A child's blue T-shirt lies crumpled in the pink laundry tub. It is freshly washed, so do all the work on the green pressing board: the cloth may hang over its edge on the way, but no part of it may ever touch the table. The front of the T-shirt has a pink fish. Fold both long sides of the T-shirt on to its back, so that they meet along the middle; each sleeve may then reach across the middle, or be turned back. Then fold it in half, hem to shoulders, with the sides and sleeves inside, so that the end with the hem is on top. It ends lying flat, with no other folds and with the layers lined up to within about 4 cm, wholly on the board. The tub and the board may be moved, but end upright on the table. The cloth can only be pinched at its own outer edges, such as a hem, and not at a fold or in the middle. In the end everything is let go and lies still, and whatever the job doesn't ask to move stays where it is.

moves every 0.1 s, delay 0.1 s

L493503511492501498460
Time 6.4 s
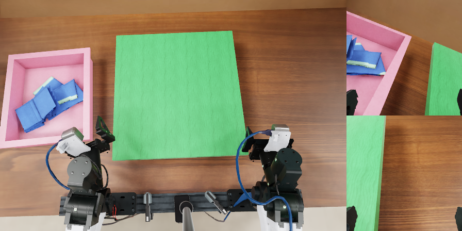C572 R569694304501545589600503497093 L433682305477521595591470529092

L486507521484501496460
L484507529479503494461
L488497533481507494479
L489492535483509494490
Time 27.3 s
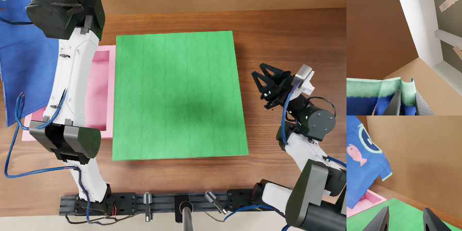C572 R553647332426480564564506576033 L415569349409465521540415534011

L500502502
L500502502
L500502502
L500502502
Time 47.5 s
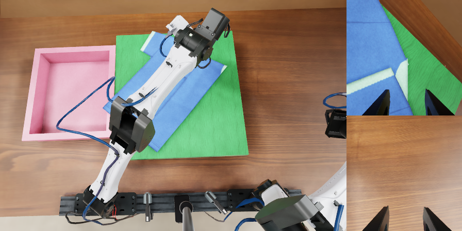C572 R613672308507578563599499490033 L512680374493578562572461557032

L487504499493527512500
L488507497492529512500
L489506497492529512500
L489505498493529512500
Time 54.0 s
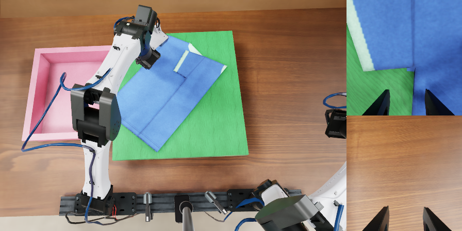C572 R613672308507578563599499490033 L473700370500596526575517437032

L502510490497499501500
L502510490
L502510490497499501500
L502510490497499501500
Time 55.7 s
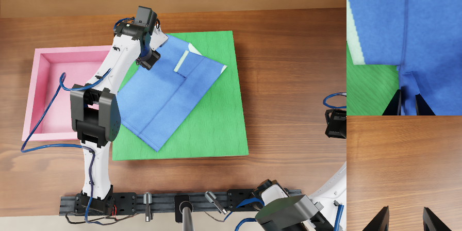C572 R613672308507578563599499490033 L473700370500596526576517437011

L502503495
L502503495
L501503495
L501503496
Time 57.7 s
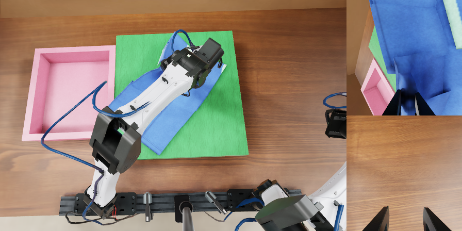C572 R613672308507578563599499490033 L493680352455569557545572448011

L512478494527496516490
L515490493524496512490
L515505494520495510490
L513515495515495508490
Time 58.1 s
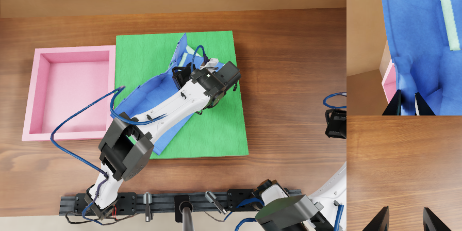C572 R613672308507578563599499490033 L499679347447550569532587462011

L508510501513496504490
L508505504513497499490
L506502505511497498490
L506507504509498499490
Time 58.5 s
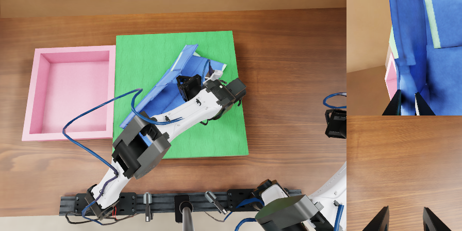C572 R613672308507578563599499490033 L502685343443542570527591467011

L507510504507498499490
L505507505506499500490
L505505506507499499490
L505503506506499499490
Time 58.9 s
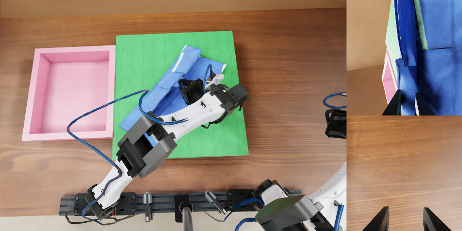C572 R613672308507578563599499490033 L503689342442541570527591469011

L505504506506499499490
L506505506506499500490
L505503506506499499490
L504501507506499499490
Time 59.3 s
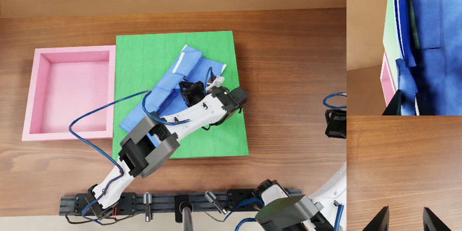C572 R613672308507578563599499490033 L504692341442541570527591469011

L503497508506499499490
L503497508506499500490
L503496508506499499490
L503496508506499499490
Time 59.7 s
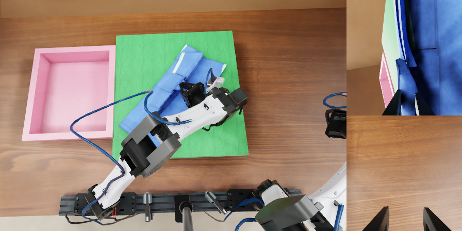C572 R613672308507578563599499490033 L504693341442541570527591470011

L503494508505500499490
L503494507504500499490
L502494505503500499490
L501497503
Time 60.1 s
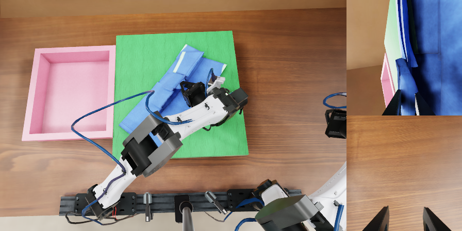C572 R613672308507578563599499490033 L505692342442538572527592473011

hold
hold
hold
hold
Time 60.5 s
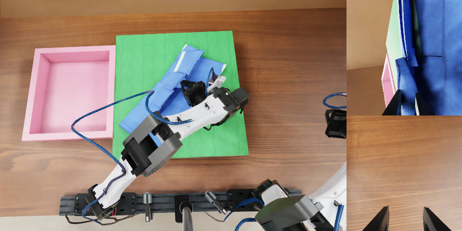C572 R613672308507578563599499490033 L505691343442538572528593474011

R485502499500497501500 L500500500499500500522
R470503498500494502500 L500500500499500500522
R457505497500491503500 L500500500499500500516
R465506496499493503500
R464507497499493504500 L500499499
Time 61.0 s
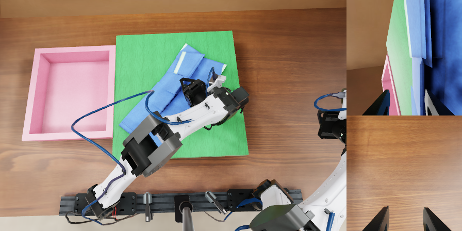C572 R605671308504577564600498496033 L505691343442538572528593474032

R459510496499492505500 L500497498
R451511495499491505500 L501496498
R465508495499494504500 L500497498
R466508495498495505500 L500489497
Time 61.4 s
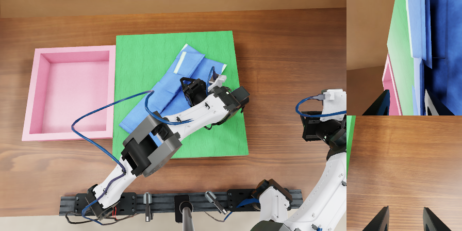C572 R593671308496577564600499506033 L506690343442538572528593474032

R462511495497494505500 L500480494
R454512494497492505500 L500472493501499497500
R468510493497496504500 L501477495502499495500
R469511493497497504500 L493479492504498491500
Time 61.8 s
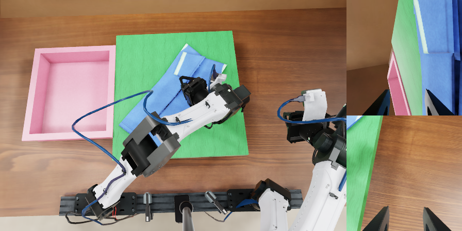C572 R581672308488576564599501517033 L505686342440537571524593472032

R465513493496496504500 L483477488504497488500
R458513493496494505500 L474472484503496486500
R473510495497498504500 L480475487503496488500
R474510495497498503500 L473483486502495486500
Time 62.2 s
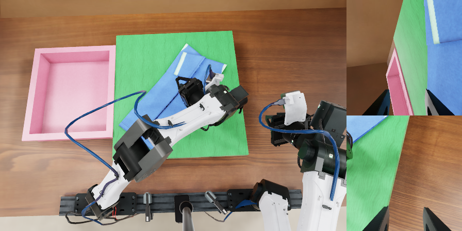C572 R569673306480576561596504526033 L501681339442539572530592474032

R468511495497497503500 L463493485502494485500
R460512494497495503500 L453494482501493484500
R475511495497499503500 L464490487501494487500
R477511496496500502500 L466491486500495487500
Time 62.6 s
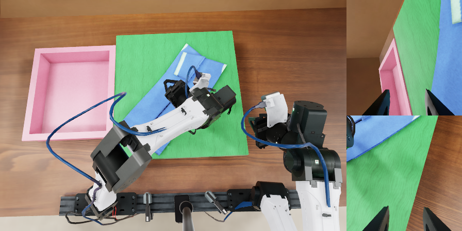C572 R556673305472575560593506536033 L492679335444544570542588478032

R471511496497498502500 L463496484500495485500
R462513495497495502500 L455497480500494484500
R477513496496499501500 L466494485500495488500
R478514497495500501500 L468496485499496489500
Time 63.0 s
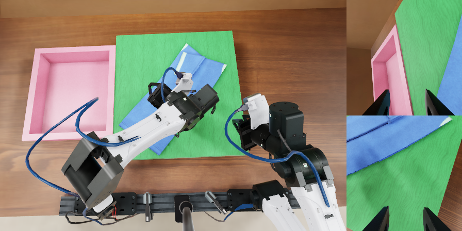C572 R544674304464574557589509545033 L481677332446549568554583483032

R472513498496499501500 L464500484499496487500
R463514496497496501500 L455499480499495485500
R477514496496499500500 L468497484499497488500
R479514497496499500500 L470499484499498489500
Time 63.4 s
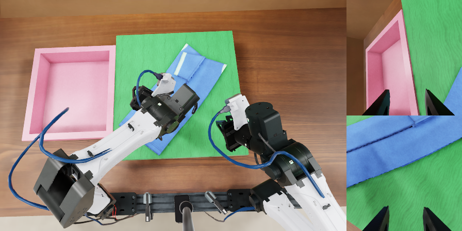C572 R533675303458574553585512551033 L469675328448554566565576489032

R473512498498497500500 L467504483498497488500
R463513496498494500500 L458503480498496486500
R476512496497497499500 L471500485499498489500
R477511497498498500500 L473502484499499489500
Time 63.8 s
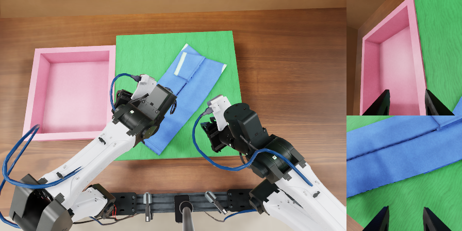C572 R522677303453574548581514558033 L458674324451559565573568494032

R471507499499497501500 L469506483498499488500
R462507498499494501500 L461505479498497486500
R475506498499496500500 L475503484499500488500
R472499500501496502500 L477505485499501488500
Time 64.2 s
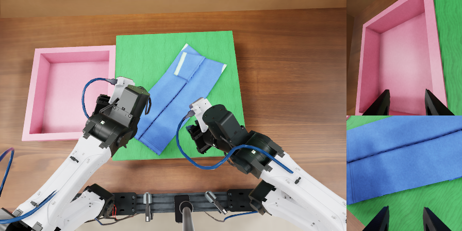C572 R511682301450576542576515563033 L446673320454563563581559500032

R465494501502495503500 L473508484498500487500
R457497500501493503500 L466507481498499486500
R471498500501495502500 L481505486499502488500
R471497500501495502500 L483507486499504488500
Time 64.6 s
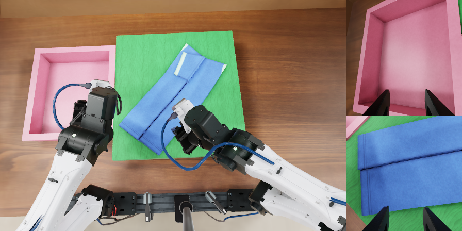C572 R500683301446575538571517569033 L434672316457567561586550506032

R464495499501494503500 L478509485499503486500
R455496499501491504500 L471507483500501484500
R469498498500494503500 L486506489500505487500
R471501498500495502500 L490506490500507487500
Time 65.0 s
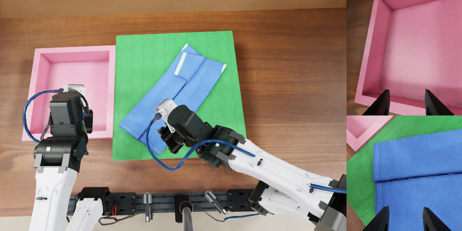C572 R490684301442574535566517573033 L422671311460570559591540513032

R466502497500494503500 L485506489501506485500
R458506497500492503500 L476502486503503484500
R471505496500494502500 L491500492503506488500
R475511496500496502500 L493495495505508487500
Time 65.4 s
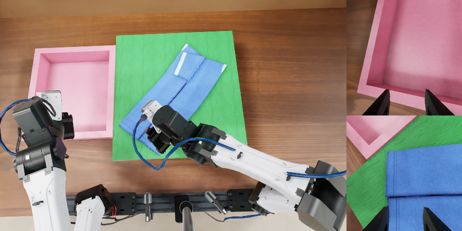C572 R480687301439573531561518577033 L411673306465576555594529519032

R474517496500498502500 L485493495506506486500
R473525496 L478492493506504485500
R482523496 L490492498507507489500
R490511498 L494491501508508490500
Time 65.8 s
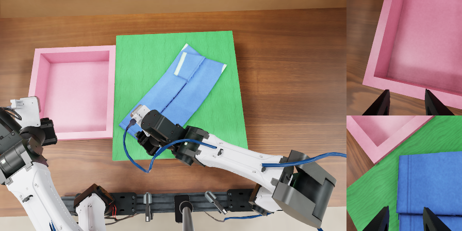C572 R472693300437572528557519580033 L401674301473579554596517523032

R495501500 L495490501508506491500
R497498500 L493491501507505492500
R497499500 L496491502507505493500
R497499500 L497491502506505494500
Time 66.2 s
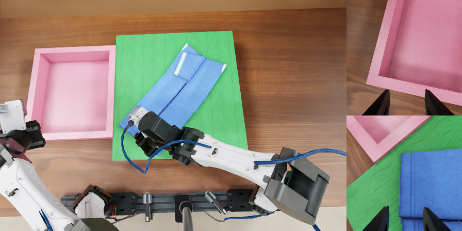C572 R470695299437572528558520579033 L396673299480580556597509523032

R498499501 L499491502506504495500
R498499501 L500491502506504496500
R498499501 L500491502506503496500
R498498501 L499491502506503496500
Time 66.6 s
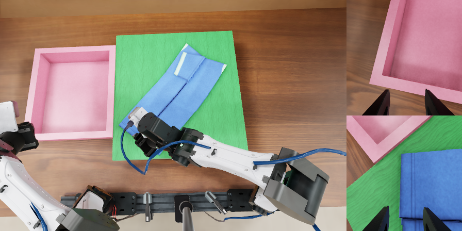C572 R470695299437572528558520579033 L393673298483580557597504523032

R499498500 L499492502506502496500
L502492503506503497500
L505492503506503498500
L506492504505503498500
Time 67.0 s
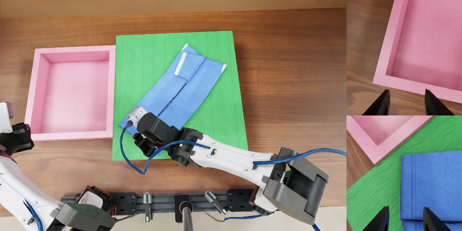C572 R470695299437572529558519579033 L391673298484580557597502524032

L506492504505503498500
L506492504505503498500
L506493503505503499500
L505494503504502499500
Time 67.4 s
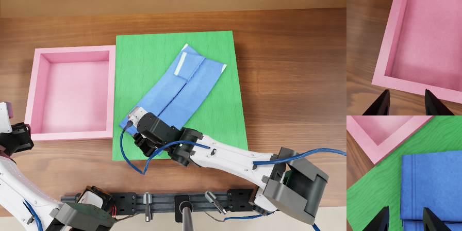C572 R470695299437572529558519579033 L391672298486580559597501523032

L504495502503502500500
L503495501
L502496500
L501497499
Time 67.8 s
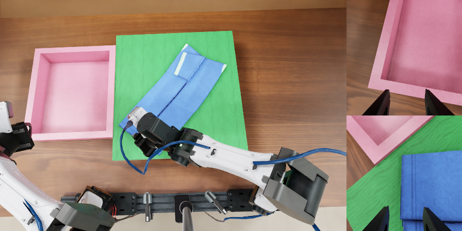C572 R470695299437572529558519579033 L392671299488578561598499521032

hold
hold
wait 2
R501506498
R502511496
